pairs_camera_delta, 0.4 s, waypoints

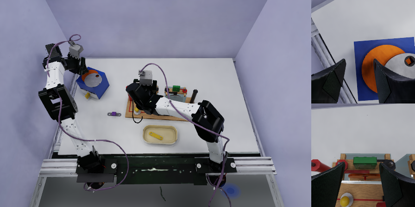R -52 -92 938, 5 -67 74, 100 7 0, 63. L -433 -211 1028, 36 -28 89, 89 41 -23, 51. Camera 942, 0 -50 -86

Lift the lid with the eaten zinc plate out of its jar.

R: position x=+6 y=-3 z=+6 rotation rx=-0.5 ry=+1.4 rz=-0.8 grip=+1 | L: position x=+0 y=+0 z=+0 rotation rx=+0.0 ry=+0.0 rz=+0.0 grip=-1
